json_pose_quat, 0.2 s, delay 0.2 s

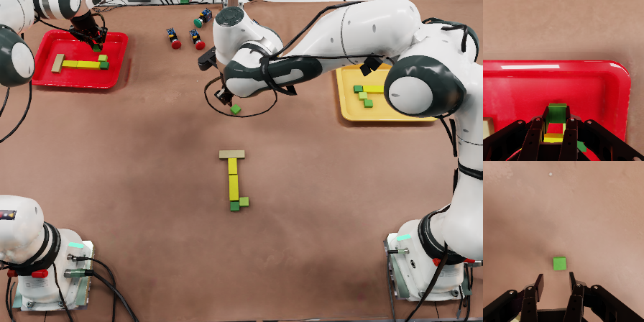R 467 5 83, 4 0 -100, 68 -73 3, 44. L 750 522 39, 2 2 -100, -9 -100 -3, 27. Camera -179 -14 1016, 41 0 -91, -2 -100 -1
{"right": {"position": [0.467, 0.005, 0.083], "rotation": [0.009, 0.930, 0.367, 0.020], "gripper": 0.044}, "left": {"position": [0.750, 0.522, 0.039], "rotation": [0.013, -0.999, 0.044, -0.009], "gripper": 0.027}}

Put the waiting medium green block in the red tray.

{"right": {"position": [0.474, 0.007, 0.083], "rotation": [-0.001, 0.933, 0.360, 0.000]}, "left": {"position": [0.756, 0.515, 0.041], "rotation": [0.001, -0.999, 0.041, -0.009], "gripper": 0.000}}
